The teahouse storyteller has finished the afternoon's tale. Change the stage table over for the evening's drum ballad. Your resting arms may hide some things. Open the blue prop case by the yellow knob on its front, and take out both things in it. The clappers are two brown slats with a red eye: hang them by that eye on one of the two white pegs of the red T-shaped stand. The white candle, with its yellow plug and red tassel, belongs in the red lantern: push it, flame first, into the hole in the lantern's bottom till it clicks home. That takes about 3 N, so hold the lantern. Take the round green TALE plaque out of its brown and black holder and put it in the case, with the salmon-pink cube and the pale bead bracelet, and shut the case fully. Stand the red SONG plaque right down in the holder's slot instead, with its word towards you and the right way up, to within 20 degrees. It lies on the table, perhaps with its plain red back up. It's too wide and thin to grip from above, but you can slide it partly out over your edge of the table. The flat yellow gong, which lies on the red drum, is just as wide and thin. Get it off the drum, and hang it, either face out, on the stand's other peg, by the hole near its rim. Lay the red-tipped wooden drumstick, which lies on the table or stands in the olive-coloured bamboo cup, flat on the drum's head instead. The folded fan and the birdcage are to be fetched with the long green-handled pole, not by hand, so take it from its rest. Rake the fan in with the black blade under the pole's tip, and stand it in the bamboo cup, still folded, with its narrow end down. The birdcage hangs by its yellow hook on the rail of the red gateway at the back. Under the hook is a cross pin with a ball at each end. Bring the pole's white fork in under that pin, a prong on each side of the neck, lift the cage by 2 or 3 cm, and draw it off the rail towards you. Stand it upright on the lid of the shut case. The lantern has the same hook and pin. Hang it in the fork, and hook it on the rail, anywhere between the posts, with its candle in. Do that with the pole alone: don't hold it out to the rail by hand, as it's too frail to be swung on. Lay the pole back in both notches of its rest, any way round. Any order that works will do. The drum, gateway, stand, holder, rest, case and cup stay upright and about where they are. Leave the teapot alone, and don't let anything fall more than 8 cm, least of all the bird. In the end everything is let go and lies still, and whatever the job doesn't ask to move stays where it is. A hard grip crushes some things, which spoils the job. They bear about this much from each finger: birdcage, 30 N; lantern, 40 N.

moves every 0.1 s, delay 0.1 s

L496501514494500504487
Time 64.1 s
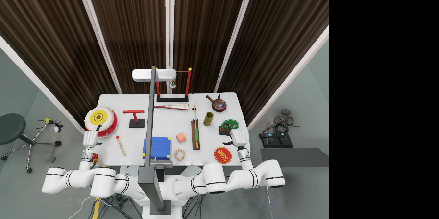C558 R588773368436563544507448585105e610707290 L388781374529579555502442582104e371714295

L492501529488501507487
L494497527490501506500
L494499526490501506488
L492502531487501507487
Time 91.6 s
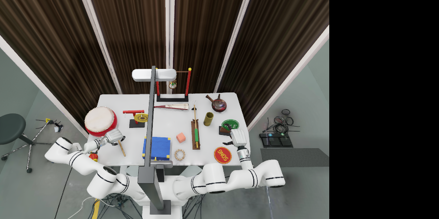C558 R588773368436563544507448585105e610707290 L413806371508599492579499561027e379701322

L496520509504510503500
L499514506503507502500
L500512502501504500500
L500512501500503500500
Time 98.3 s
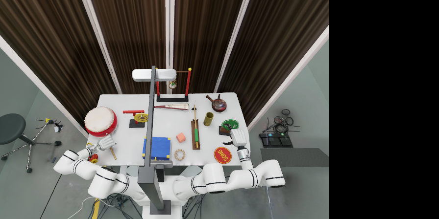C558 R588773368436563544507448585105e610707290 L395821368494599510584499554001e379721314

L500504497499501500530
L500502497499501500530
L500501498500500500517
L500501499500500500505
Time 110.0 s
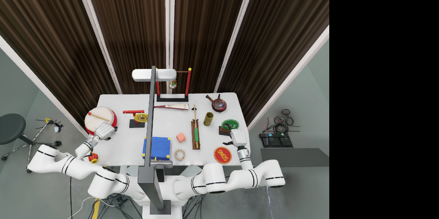C558 R588773368436563544507448585105e610707290 L411775370519597516560476576048e374684307

L522504478502505496500
L527505474501506495500
L518503483500504496500
L518505486501504496500
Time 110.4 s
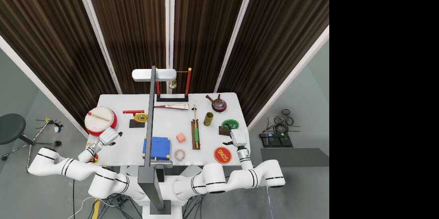C558 R588773368436563544507448585105e610707290 L419776362525595517564471571048e372689305

L524509482502505495500
L529511478502506494500
L519507486501504496500
L519510489501505496500
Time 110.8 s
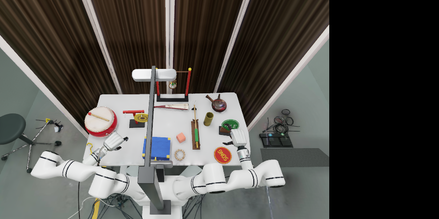C558 R588773368436563544507448585105e610707290 L429779355533593517567464565048e371697304

L524514487503506496500
L530516483502507495500
L520511489501505496500
L519513492502505496500
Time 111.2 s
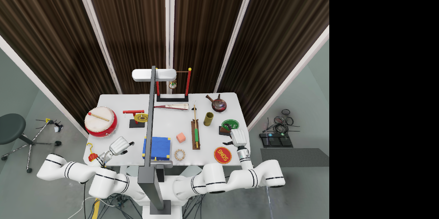C558 R588773368436563544507448585105e610707290 L438784351539590517570458558049e372707305

L524518490502506495500
L530520488502507494500
L520513492501504496500
L520513493501504496500
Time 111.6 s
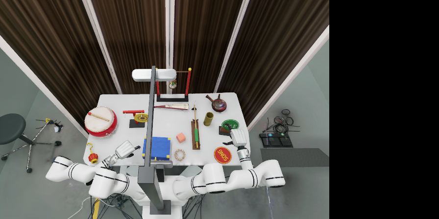C558 R588773368436563544507448585105e610707290 L448791347547587517571452551049e375719306

L523519492502506496500
L529522490502507495500
L521513494502505496500
L521513493502505496500
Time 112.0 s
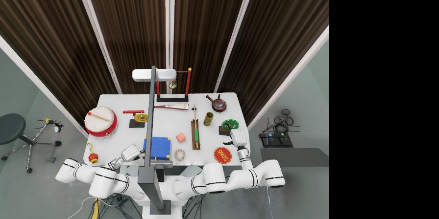C558 R588773368436563544507448585105e610707290 L457798344553584516572446544049e380731307

L525518492502506495500
L530520490502507495500
L522513494502505497500
L518510495501504497500
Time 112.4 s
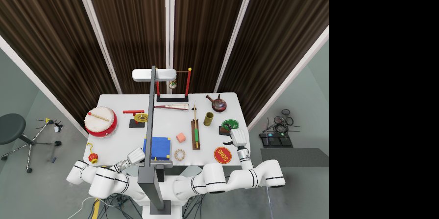C558 R588773368436563544507448585105e610707290 L466805341558580514572441537049e388741307

L516511495501504497500
L516510494501504497500
L513508496501503498500
L510506497501503498500
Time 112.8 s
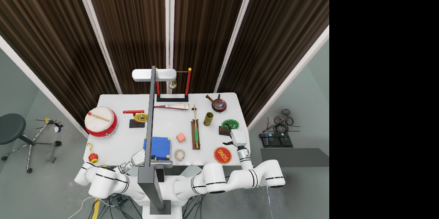C558 R588773368436563544507448585105e610707290 L471809340562578513571438533049e394747306

L508505497501502498500
L508504497
L507504497500502499500
L506505497
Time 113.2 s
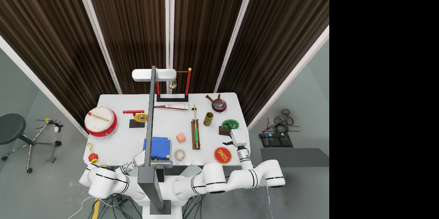C558 R588773368436563544507448585105e610707290 L474811339564576512571436531049e398751306

L507504497501502499500
L505503498
L503501499
hold
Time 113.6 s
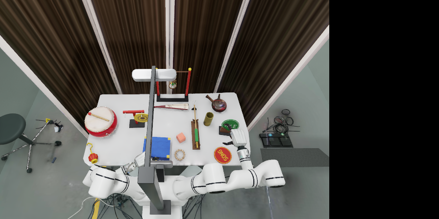C558 R588773368436563544507448585105e610707290 L475812339564576511570435530049e402753306

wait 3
L511501504
L522501509
L522494509
L515489508498499499500
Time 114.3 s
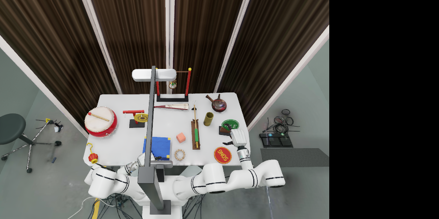C558 R588773368436563544507448585105e610707290 L482812340565576511570435529049e402752308

L505484509493496498500
L500479510489494497500
L497476512486492496500
L497474515485491496500
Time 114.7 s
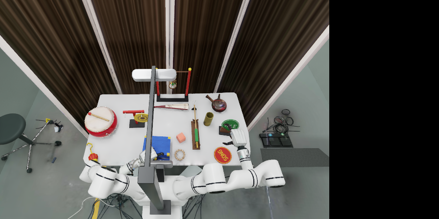C558 R588773368436563544507448585105e610707290 L484803344567574505565438544049e395746311

L497474518485490497500
L497474520485489498500
L497475523484488499500
L497477525483488499500
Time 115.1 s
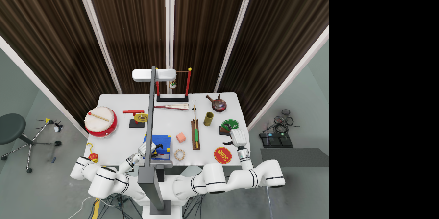C558 R588773368436563544507448585105e610707290 L484792352570572499554448566049e387737312

L497479527483488500500
L497480528484488501500
L498482530483488501500
L500484531483488502500
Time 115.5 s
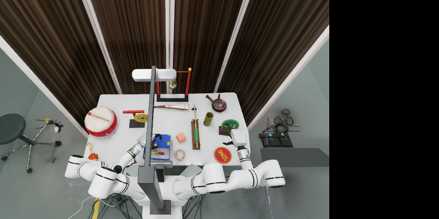C558 R588773368436563544507448585105e610707290 L483784363569573494542467585049e384729316

L501486532483489504500
L501487534483489504500
L501492521491493502500
L501494521492495504500
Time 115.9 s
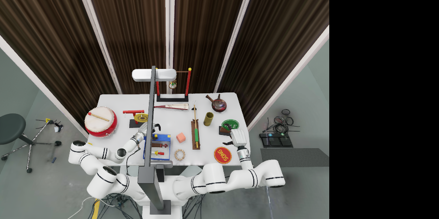C558 R588773368436563544507448585105e610707290 L483779375566574489530487594049e389718329

L501497529487493507500
L501493525492494505500
L502497523492495506500
L500502530487494509500
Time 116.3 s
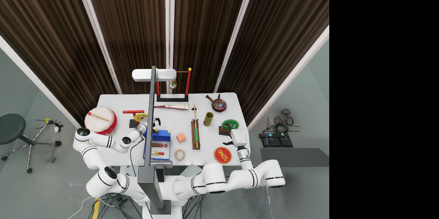C558 R588773368436563544507448585105e610707290 L482780385560578482522505597049e397705340

L503496524492496505500
L504499519493498504500
L501507521490498507500
L503502524491497506500
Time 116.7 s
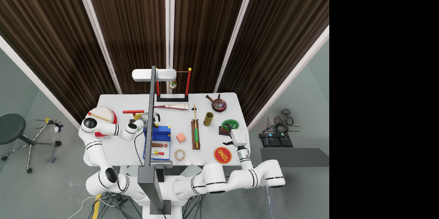C558 R588773368436563544507448585105e610707290 L482781396552581474516520597049e408693346

L505501512494498503500
L503485498497498501500
L500471489
L499478494
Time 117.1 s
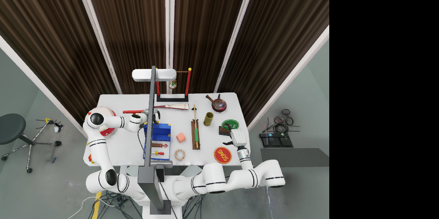C558 R588773368436563544507448585105e610707290 L483776396550581470513527595049e415685347

L499493499
hold
hold
hold
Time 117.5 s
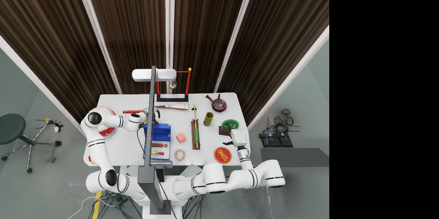C558 R588773368436563544507448585105e610707291 L483774396550581471513526596049e415680345

R486505498499496497488 L499491502502501501500
R472510496497493495488 L499482504504501501500
R465512496497491495500 L500479506505502501500
R466511496497491495491 L499484506508503501494
R465512495497491495490 L499487506512504501494
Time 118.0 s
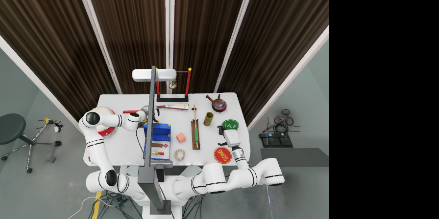C558 R576777367438570535493451587089e609708293 L482767398549584476515519597049e413678344

R466512495497492495500 L497491506513505502500
R466512495496492495490 L496491508513505502492
R465511495496491495490 L497491508512504502493
R467511496497491495500 L497491508512504502500
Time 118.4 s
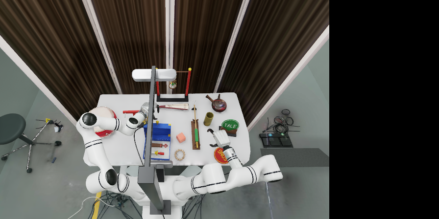C558 R562782365441577524478456587073e609708297 L481763401545589489521501598044e409681344

R467512495497491495490 L497490507513504501496
R465512495496491495489 L496490506513504501500
R466512495496492495500 L496491505512504502500
R466512496497492495491 L495492503512504502500
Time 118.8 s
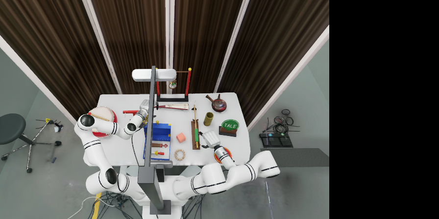C558 R549787363446583513464463585062e607709302 L480758403543590503527484595039e406685343

R465512495497492495490 L493492501512505501500
R466510496497492496500 L492492500512504501500
R466510496496492496490 L492493499513504502500
R466511496496491495490 L493494496513504502500
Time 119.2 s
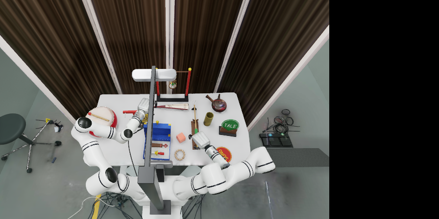C558 R536792362452588504451470582044e605712308 L477755403542589517534467588039e401690342

R465510496497491495500 L492494496512504501500
R465510496497492495500 L492495495512504501500
R464511495496492495500 L492495495512504502500
R465511495496492495500 L493496494512504502500
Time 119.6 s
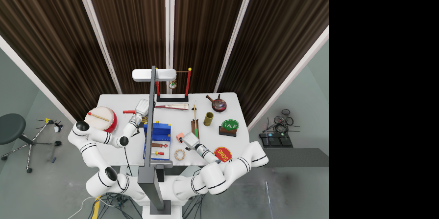C558 R522797360461592494439479576040e600715317 L474752402541586530540453579039e395697339

R465510496496492496500 L493495493512504501500e486519490
R464510495496491496500 L492496492512504501500
R465510495497491495500 L491496493512504502500
R465511495497492495500 L491496491512504502500
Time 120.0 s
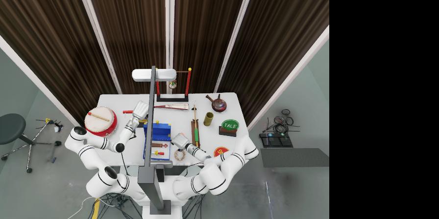C558 R508801358470594486428487569040e592718327 L471750399542580543545441566039e391703335

R464511495496492495500 L490496490513504501500
R465511495496492495500 L490496490512504501500
R465511497497492494500 L489496487514505502500
R465513497497492493500 L488495485516505502500
